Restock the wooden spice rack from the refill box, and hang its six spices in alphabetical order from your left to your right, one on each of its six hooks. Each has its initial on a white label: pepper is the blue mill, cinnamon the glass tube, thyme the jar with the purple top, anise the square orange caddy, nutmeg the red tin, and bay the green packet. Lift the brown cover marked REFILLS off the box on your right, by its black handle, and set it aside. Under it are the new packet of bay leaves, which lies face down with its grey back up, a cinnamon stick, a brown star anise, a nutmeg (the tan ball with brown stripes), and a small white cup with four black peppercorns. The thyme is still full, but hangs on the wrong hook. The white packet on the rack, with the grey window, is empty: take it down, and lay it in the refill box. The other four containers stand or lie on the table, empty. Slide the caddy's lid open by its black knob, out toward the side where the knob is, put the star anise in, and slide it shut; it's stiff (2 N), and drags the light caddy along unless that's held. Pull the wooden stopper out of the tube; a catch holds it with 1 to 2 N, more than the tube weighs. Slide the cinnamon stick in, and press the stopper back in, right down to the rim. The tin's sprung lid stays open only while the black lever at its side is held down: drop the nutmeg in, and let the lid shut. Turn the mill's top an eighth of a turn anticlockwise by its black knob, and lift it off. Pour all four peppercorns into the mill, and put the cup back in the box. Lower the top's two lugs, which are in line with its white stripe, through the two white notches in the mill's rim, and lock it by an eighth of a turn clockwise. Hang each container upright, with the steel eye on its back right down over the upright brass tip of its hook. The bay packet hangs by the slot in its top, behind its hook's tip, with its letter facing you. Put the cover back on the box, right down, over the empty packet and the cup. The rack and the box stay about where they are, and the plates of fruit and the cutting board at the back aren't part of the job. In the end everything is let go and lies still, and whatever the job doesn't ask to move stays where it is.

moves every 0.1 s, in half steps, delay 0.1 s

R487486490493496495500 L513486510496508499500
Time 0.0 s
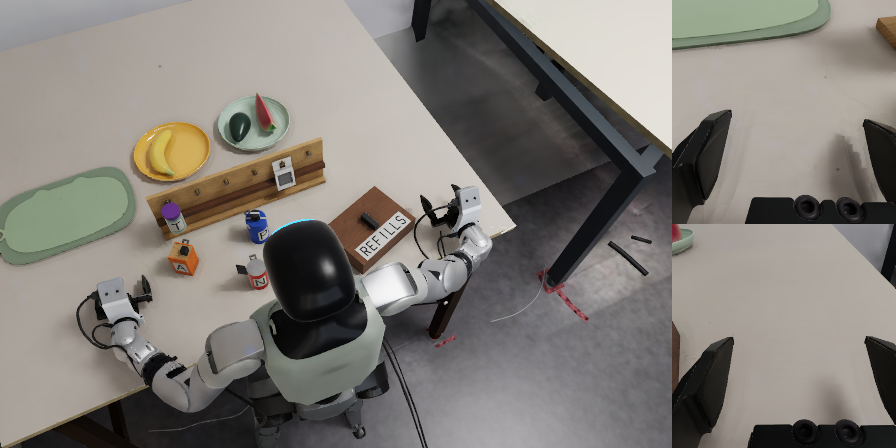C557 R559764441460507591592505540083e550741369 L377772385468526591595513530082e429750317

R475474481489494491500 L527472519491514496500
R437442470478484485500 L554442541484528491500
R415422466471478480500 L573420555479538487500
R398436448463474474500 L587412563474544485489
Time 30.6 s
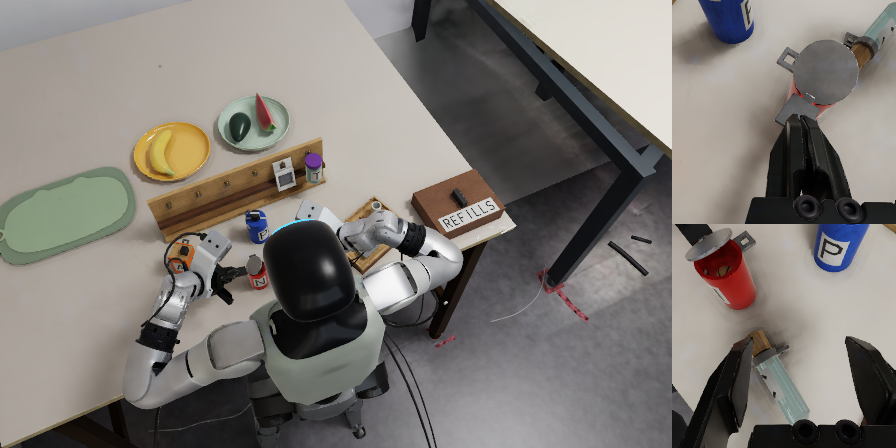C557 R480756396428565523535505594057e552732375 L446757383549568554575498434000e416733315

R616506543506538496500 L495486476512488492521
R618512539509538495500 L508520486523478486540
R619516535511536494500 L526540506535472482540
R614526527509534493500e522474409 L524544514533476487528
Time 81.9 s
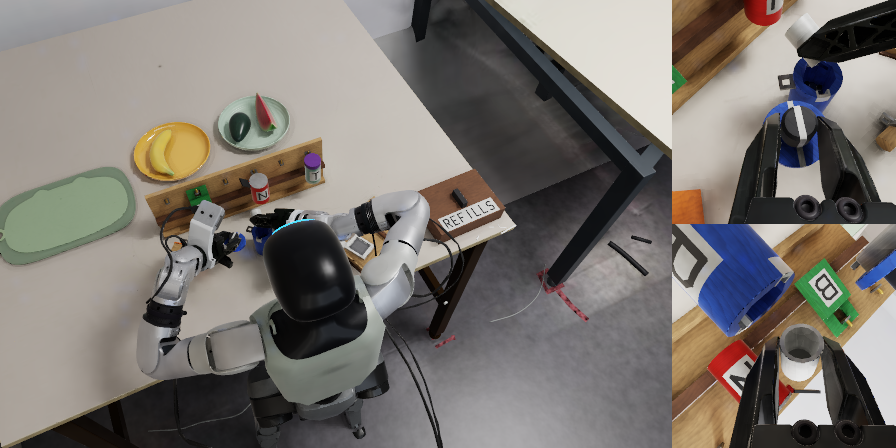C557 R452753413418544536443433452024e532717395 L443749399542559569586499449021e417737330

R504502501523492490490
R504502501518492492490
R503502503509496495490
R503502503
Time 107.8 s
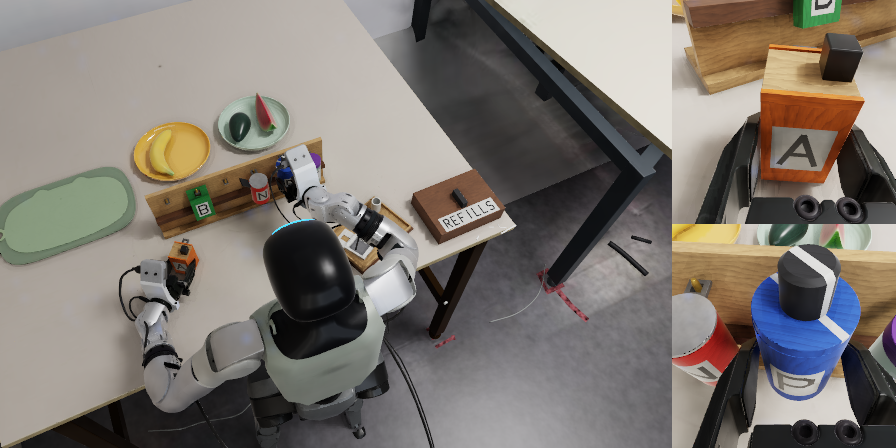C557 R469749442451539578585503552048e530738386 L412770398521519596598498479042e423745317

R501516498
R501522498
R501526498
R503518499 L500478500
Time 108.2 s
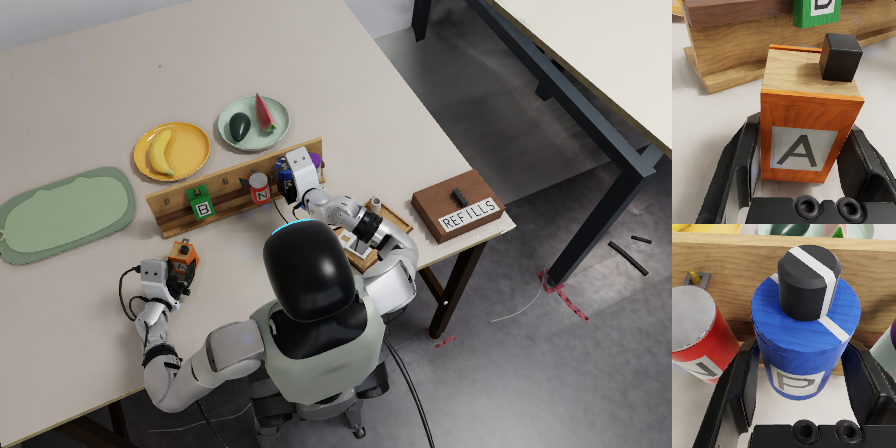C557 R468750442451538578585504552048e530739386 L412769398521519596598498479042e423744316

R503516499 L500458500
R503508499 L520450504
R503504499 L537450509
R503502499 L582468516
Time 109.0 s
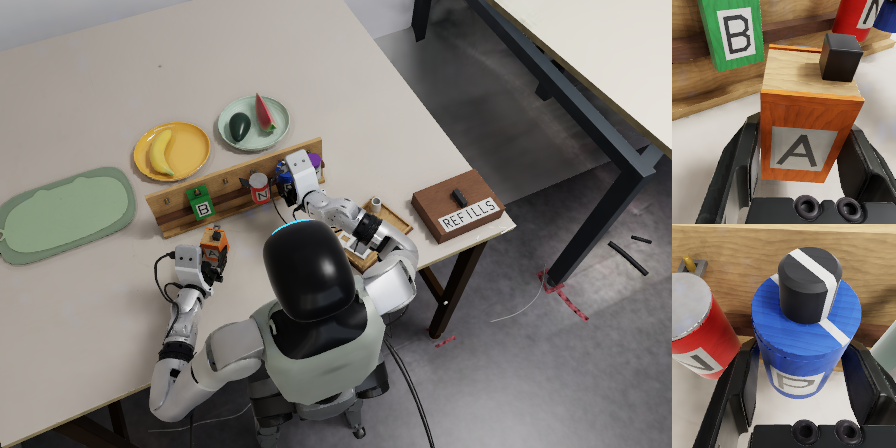C557 R468753441451539578585504552048e530740385 L433762402520520596598498481042e424745313

L612500517
L580500511501498503490
L560500507
L533500503
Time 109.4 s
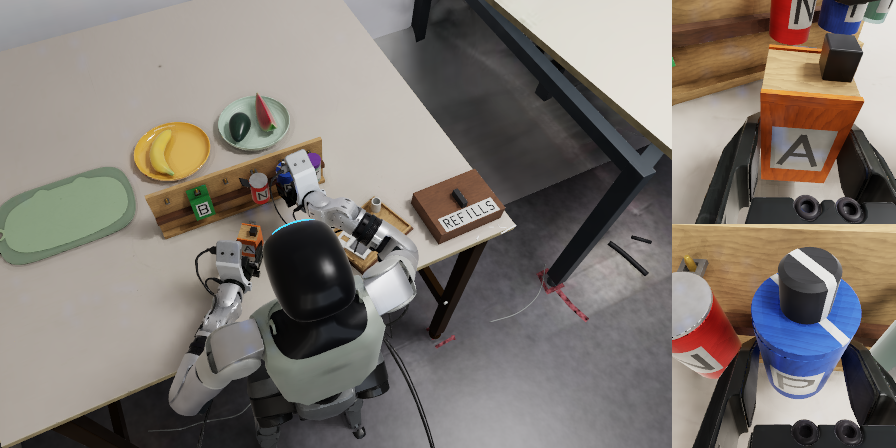C557 R468753441451539578585504552048e530740385 L451762405518520596598499482042e430750317

L519498501
L509496499
L508494501
L508494501
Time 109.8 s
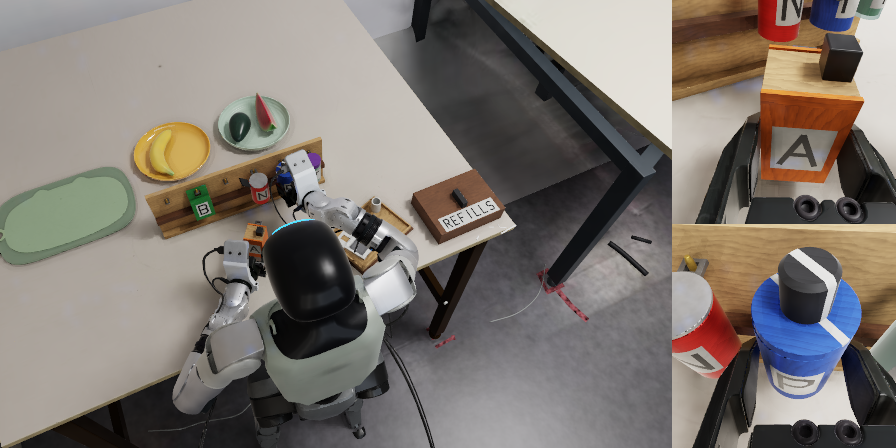C557 R468753441451539578585504552048e530740385 L453763405517520596598500482042e431751318

L506494500
L504496500
L504496500
hold
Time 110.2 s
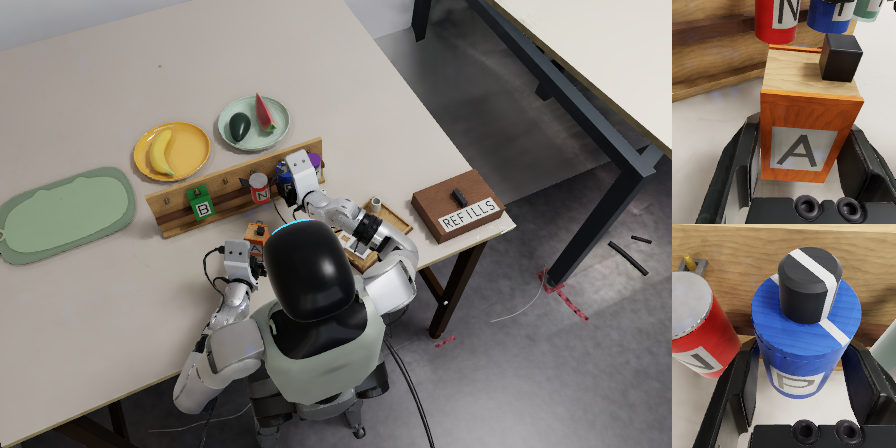C557 R468753441451539578585504552048e530740385 L454762406518520596598499482042e431751318

hold
hold
hold
R500500500501500498514
R500500500500500500511
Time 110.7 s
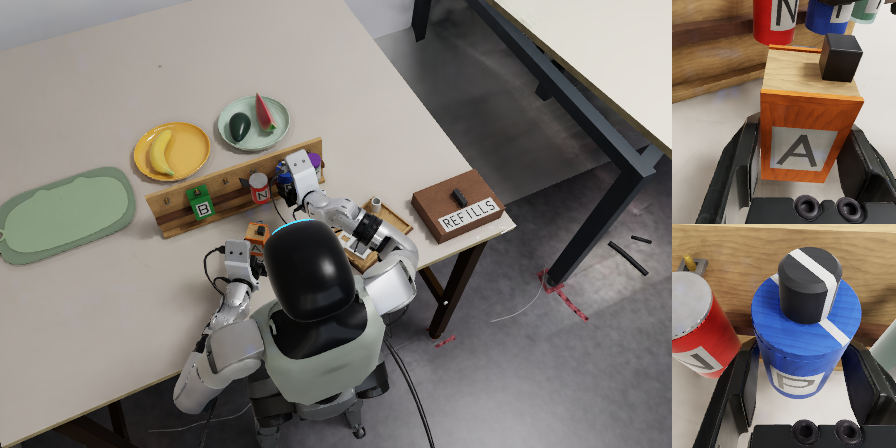C557 R468753441451539578585504552049e530740385 L454762406518519596598499482042e431752318

R500500500500498500508
hold
hold
hold
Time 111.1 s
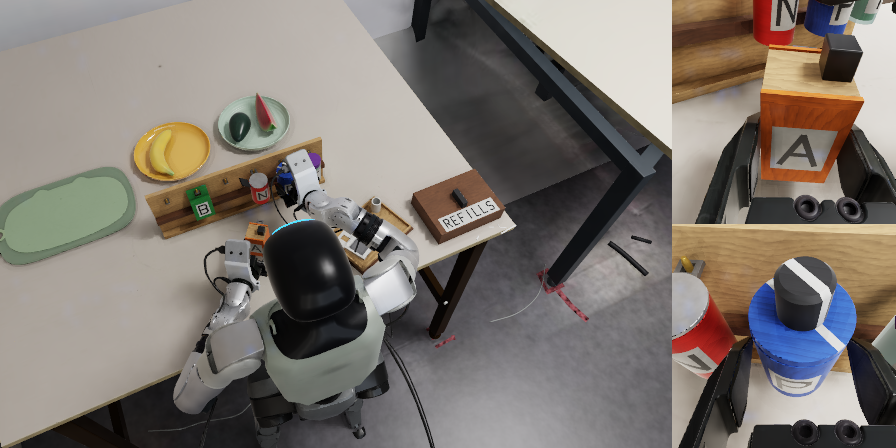C557 R469752442451539578585503552058e530740385 L454762406518519596598499482042e431752318

R509494482
R521484463
R527476427499490497500
R527472401498480495500
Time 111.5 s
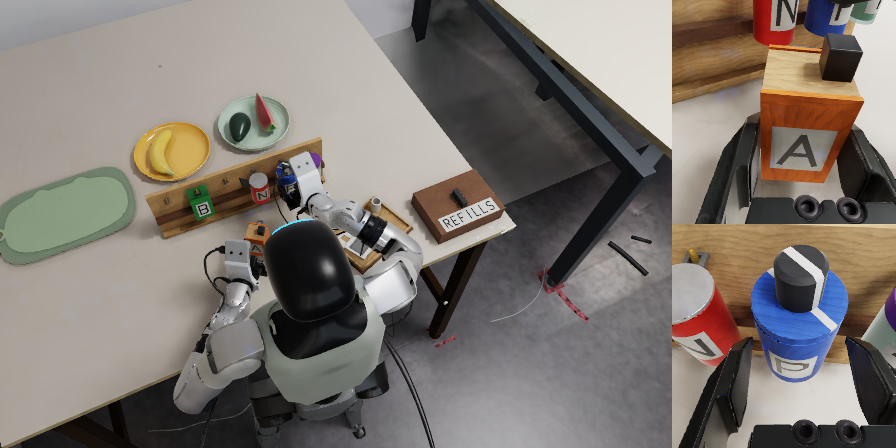C557 R470751439451539578585503552058e532740384 L454762406518519596598499482042e431752318

R510476383495458491500
R492482376492444488500
R479490388490436487492
R472498398488434487492
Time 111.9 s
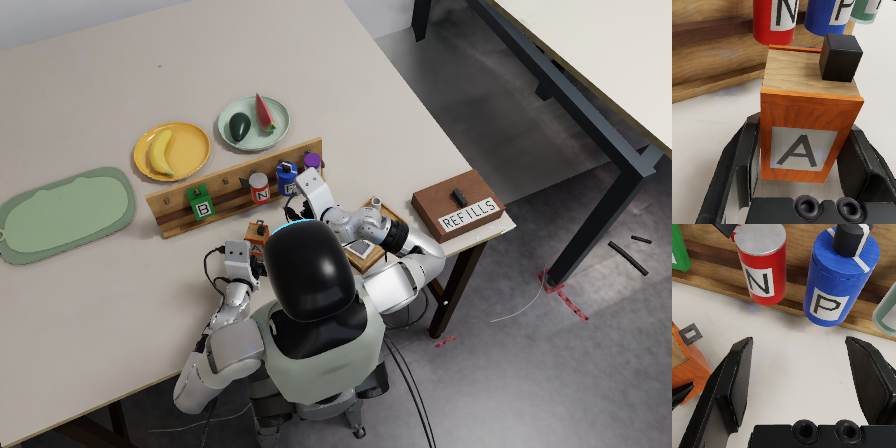C557 R473746419436544563570499571056e543736381 L454762406518519596598499482042e431752318

R468500418489438485480
R468500429489440485483
R468506450489446485491
R473512472487456484500
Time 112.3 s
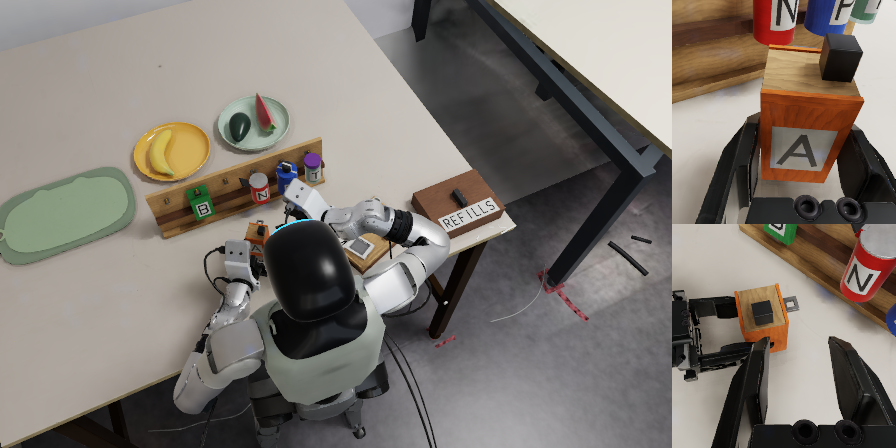C557 R467743405420550532537498593035e544730385 L454762406518519596598499482042e431752318

R480514492491470485500
R486514498492480488500
R495514502494492493500
R500510504
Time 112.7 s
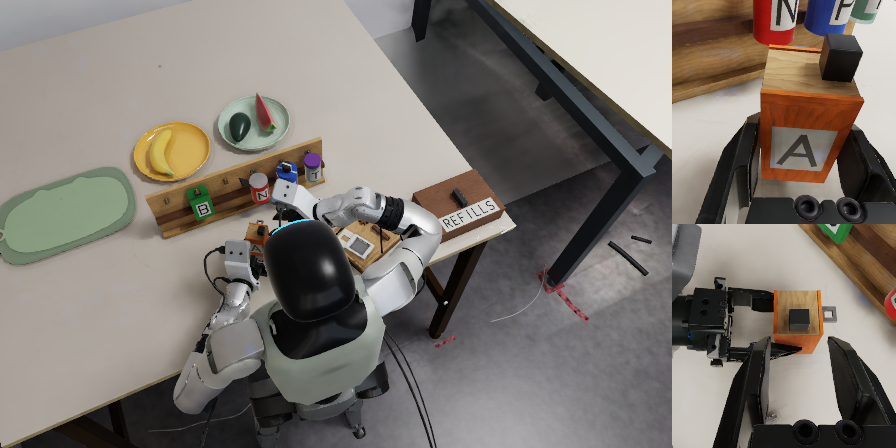C557 R462744402419557514517500598035e540726389 L454762406518519596598499482042e431752318

R502508505
R502506505
R502506505
R502506505
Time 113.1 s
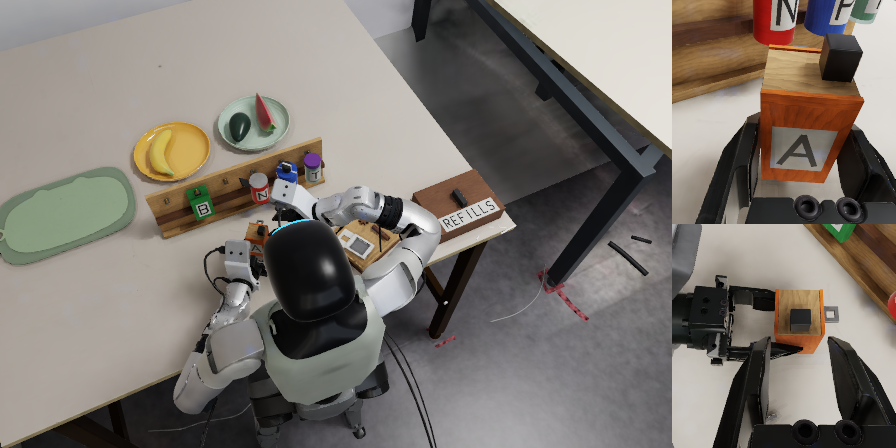C557 R462744402419557513517501599035e540726390 L454762406518519596598499482042e431752318

R501506503
R501504503
hold
hold
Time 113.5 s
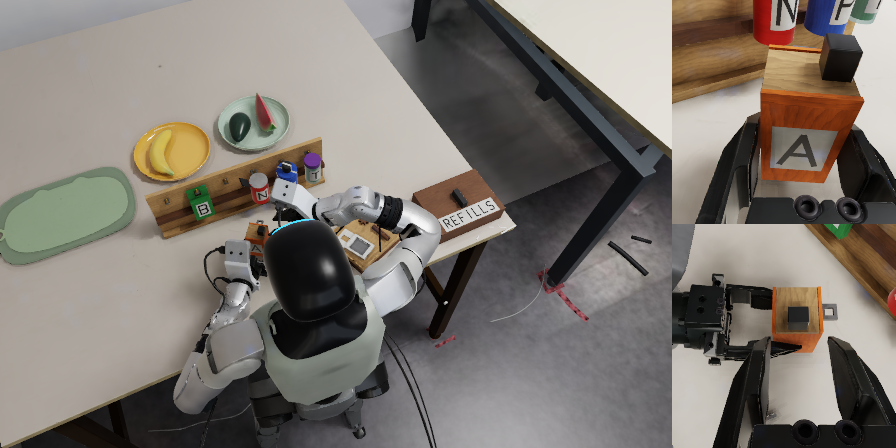C557 R463745402419557513517502598035e540726390 L454762406518519596598499482042e431752318

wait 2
R481514503
R462526508
R455530510
R462528513
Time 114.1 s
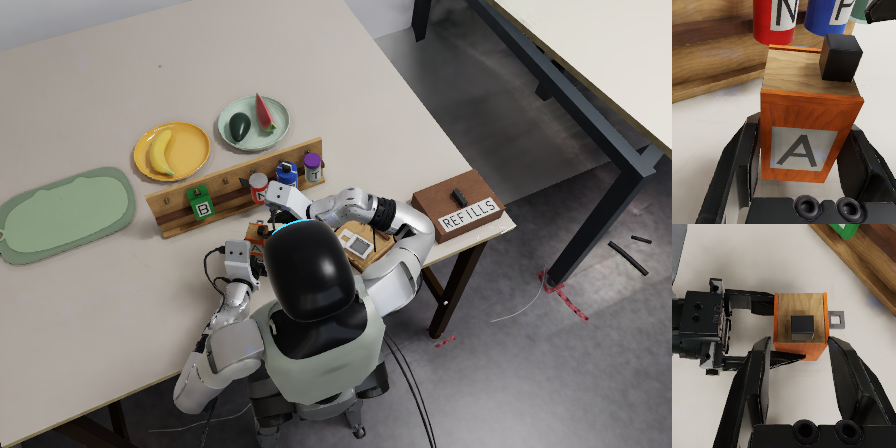C557 R458748402419558512517503599035e537728390 L454762406518519596598499482042e431752318

R479516509
R489504506
R495496502504500501465
R497496501504500501465
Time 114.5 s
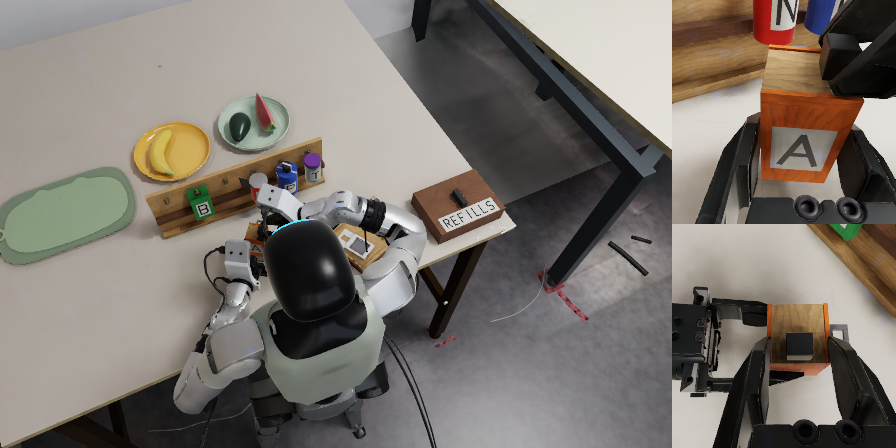C557 R455751404420558513518502598027e533730391 L454762405518519596598499482042e431752318

R498494499504500501481
R496494499501500503485
R498494499501498503485
R498496499501498503485
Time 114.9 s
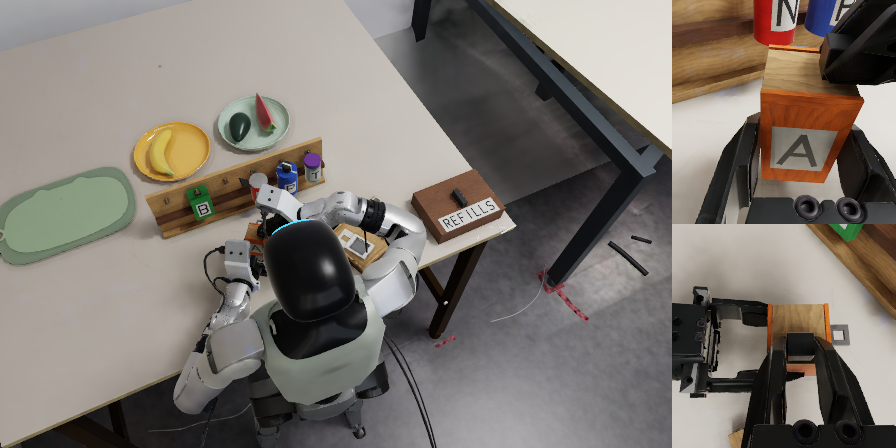C557 R455751404420558514518502598016e533730391 L454762406518519597598499482042e431752318

R510496497
R521498496
R528496494
R530496495
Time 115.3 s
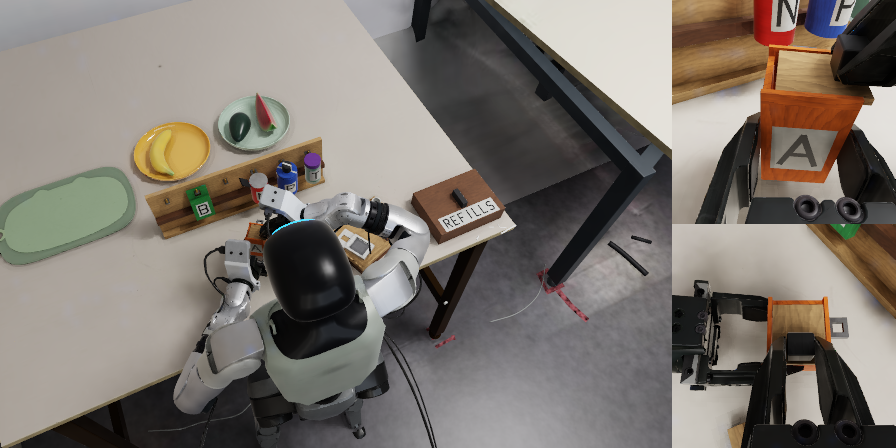C557 R457751403419557514518501598016e535730390 L454762406518519597598499482042e431752318

R533498494
R533498494
R532496496
R530496495
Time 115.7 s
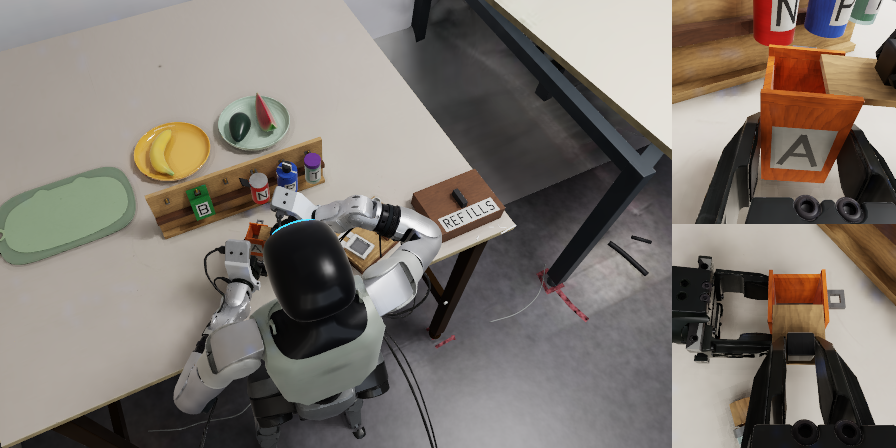C557 R462751402419557514517501598016e540729388 L454762406518519597598499482042e431752318

R519496497
R509496499
R504500501 L496502500
R504500501 L496504500
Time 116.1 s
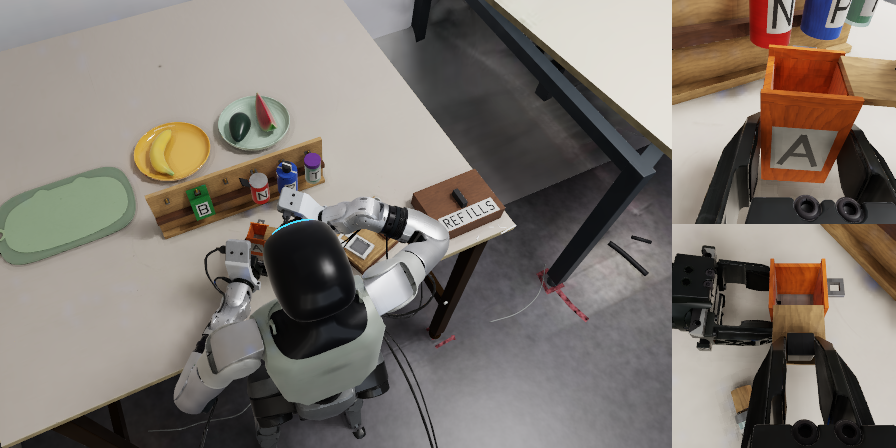C557 R465751402419557514517501598016e544728386 L455762406519518596598499481042e431752318

R504500501 L496504500
R504500501 L496504500
R504500501 L496504500
L496504500
L496504500
L496504500
L496504500
L494504500
L494506498
R502502501499502497517 L494506500
R502502501499502497517 L494506500
R502502501499500497513 L496504499
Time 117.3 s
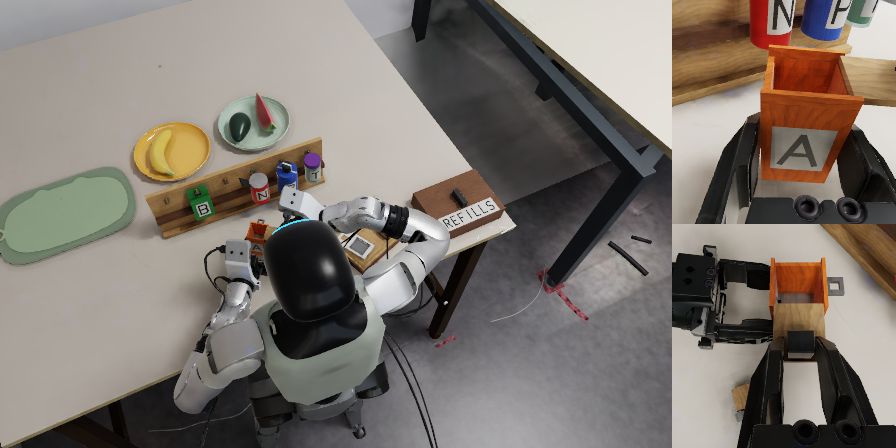C557 R466750402419557514517501598024e544728386 L454762406518519596598500482042e431752318

L509490499
L508490501
L506492500
L504494500
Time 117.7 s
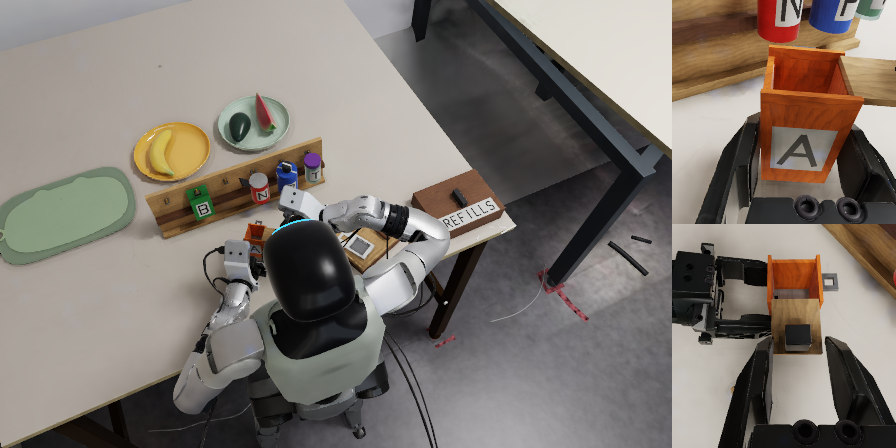C557 R466750402419558514518501598031e544728386 L453763405517520596599500483042e431751318

R510488496 L504496501
R524474495
R558482506499516502500
R585502519497532501500
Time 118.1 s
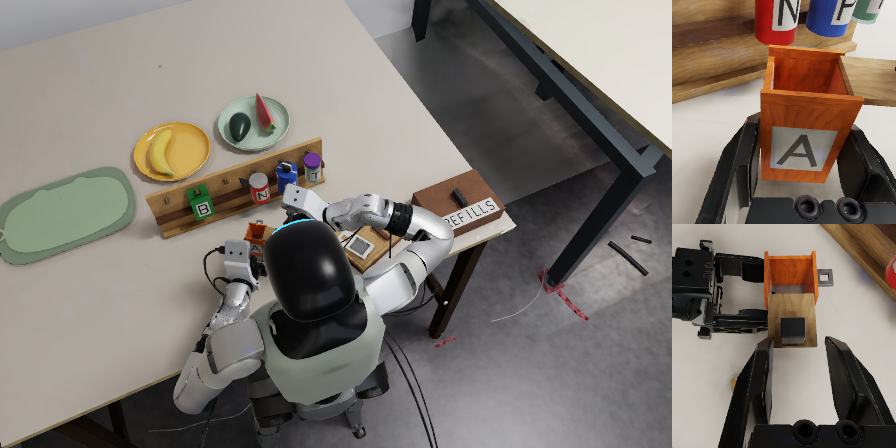C557 R470749402421559515520501598031e547725384 L454762406518519597598499482042e431752318

R598524535499544502500
R596528545505550504500
R599536555507554503500
R600534562510556502500
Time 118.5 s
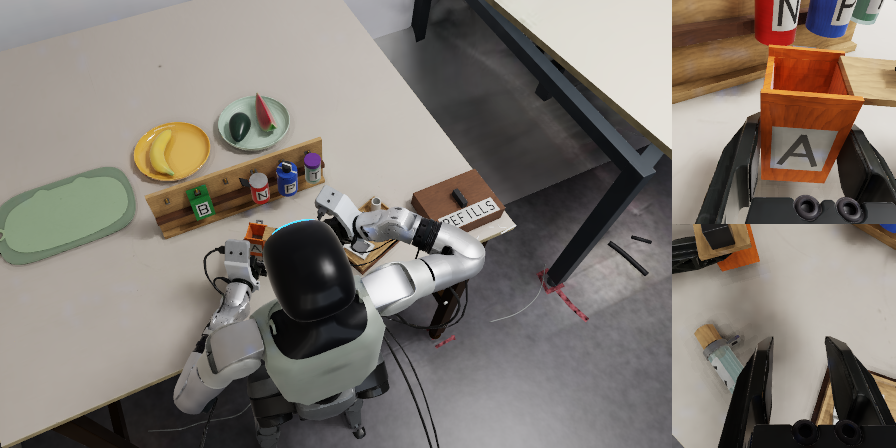C557 R488757407429562533546505588031e559723372 L454762406518519597598499482042e431752318

R603536565508556501505
R606540564507554499505
R592534555505548498500
R579532545505540498500
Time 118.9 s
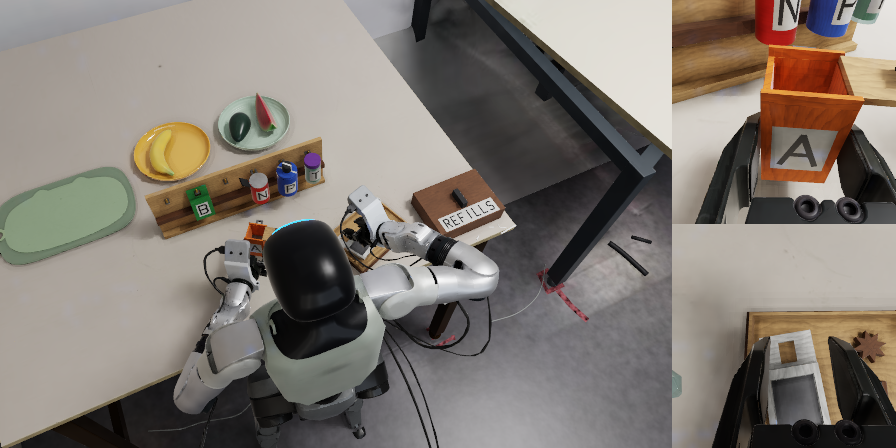C557 R507766417445562556573504568035e563723362 L454762406518519597598499482042e431752318

R558524532503528499500
R545518522503522499500
R526510510501512498500
R512504503
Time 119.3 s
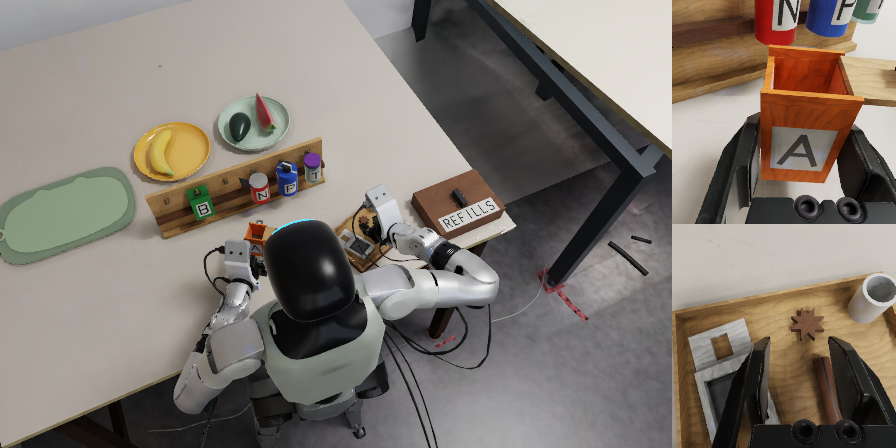C557 R516770422456562565584503554036e563725359 L454762406518519597598499482042e431752318

R506500500
hold
hold
hold
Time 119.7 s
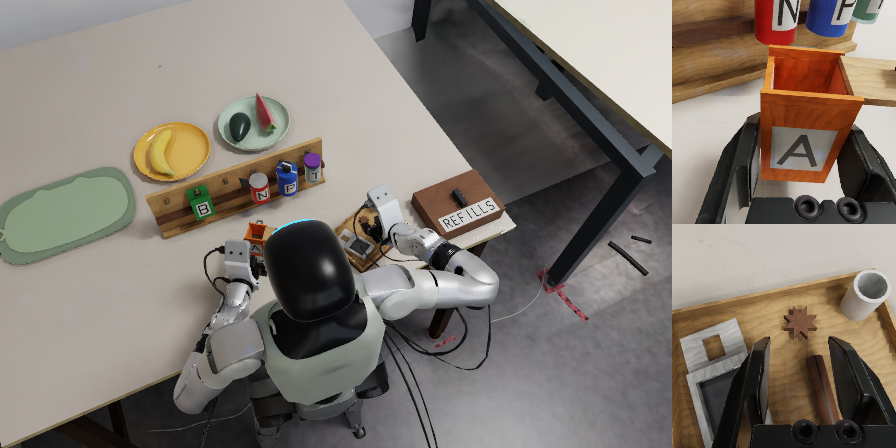C557 R517770422457562566585502553036e563725359 L454762406518519597598499482042e431752318

hold
hold
hold
hold
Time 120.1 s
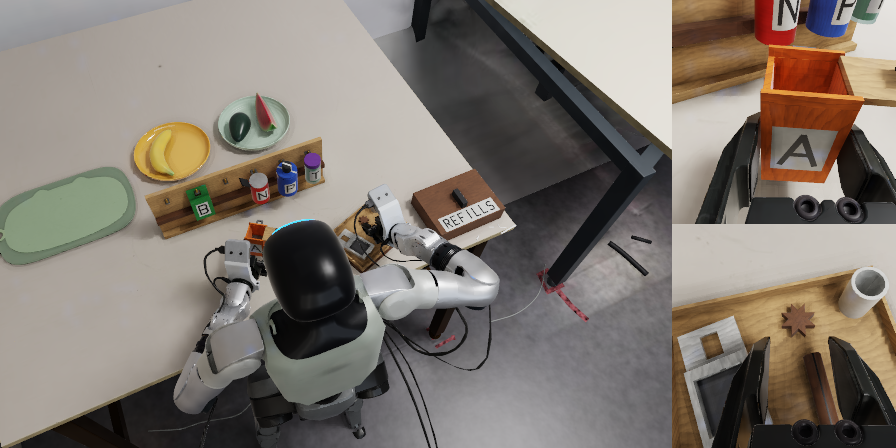C557 R517770422457562566585502553036e564725359 L454762406518519597598499482042e431752318

hold
R490514515
R482530534
R483542536
R490548524495500496500
R496534511495500496500
